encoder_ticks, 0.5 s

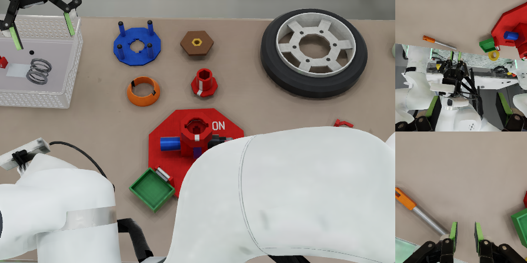R joints 55 28 23 -98 -38 121 72, 248 222 64, 37 -4 -93, 40 -90 19, 26. L joints 16 22 -28 -78 -16 61 -36, 464 253 271, -66 -25 -71, 36 -93 -1, 79. Camera -13 -8 861, 47 2 -88, 2 -100 -1
2675,2367,2310,937,1615,3420,2873,26,2233,2298,1728,1158,1869,2738,1640,79

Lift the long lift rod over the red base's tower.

2607,2466,2392,1077,1716,3397,2465,27,2233,2298,1728,1158,1869,2738,1640,79
